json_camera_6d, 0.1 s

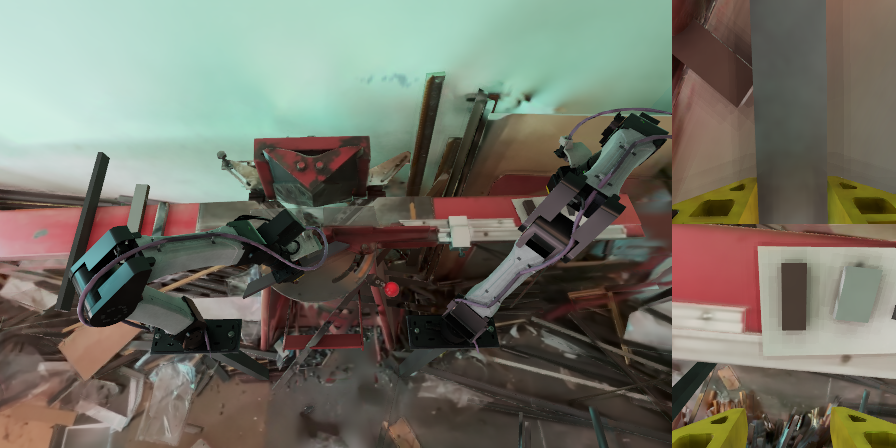R 548 -76 885, 0 32 95, 99 -13 5, 36. L -107 108 942, 30 31 90, 47 77 -43, 27. Camera 919, -2 -47 -88
{"right": {"position": [0.548, -0.076, 0.885], "rotation": [-0.135, -0.940, 0.313, 0.991, -0.126, 0.047], "gripper": 0.036}, "left": {"position": [-0.107, 0.108, 0.942], "rotation": [0.829, -0.553, -0.084, 0.472, 0.772, -0.426], "gripper": 0.027}}

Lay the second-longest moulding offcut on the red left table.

{"right": {"position": [0.548, -0.074, 0.888], "rotation": [-0.132, -0.939, 0.317, 0.991, -0.123, 0.050], "gripper": 0.037}, "left": {"position": [-0.108, 0.098, 0.923], "rotation": [0.825, -0.557, -0.097, 0.471, 0.772, -0.427], "gripper": 0.000}}
